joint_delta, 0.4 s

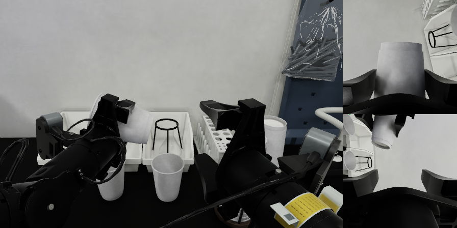R joints 40 80 -47 36 -34 60, 370 -77 319, 93 36 3, -2 -3 100, 84. L joints -31 103 -68 -25 -29 -56, 486 59 278, 94 -33 -3, 5 22 -97, 74. Camera 96 -13 488, 90 -4 -44, -4 -100 2

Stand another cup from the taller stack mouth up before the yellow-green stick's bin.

R507438569525506477501 L581509548588466621497
